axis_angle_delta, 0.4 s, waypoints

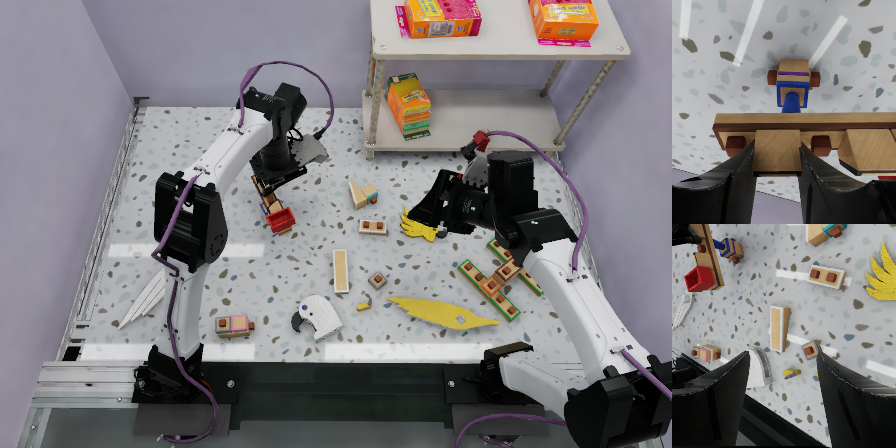R 270 -155 219, 59 55 -59, 19 -80 -57, 54. L 401 168 116, 9 1 -100, -89 -45 -9, 31. Camera -170 15 961, 49 0 -87, 0 -100 1

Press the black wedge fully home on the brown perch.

right position: 3.6 2.4 -2.1; rotation: -0.09 -0.82 0.57 22.9; gripper: 5.3
left position: -2.3 -2.9 2.7; rotation: -0.89 0.43 0.14 17.5; gripper: 0.0
